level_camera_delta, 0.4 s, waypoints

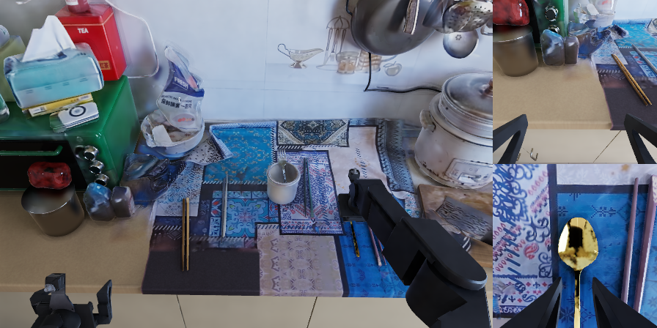R 299 856 635, 0 97 23, 100 0 0, 31. L -338 747 375, 2 35 93, 100 -2 -1, 99. Camera 872, 0 71 70, 100 -1 0

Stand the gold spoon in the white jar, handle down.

R500500500500500500469 L500500500500500500499
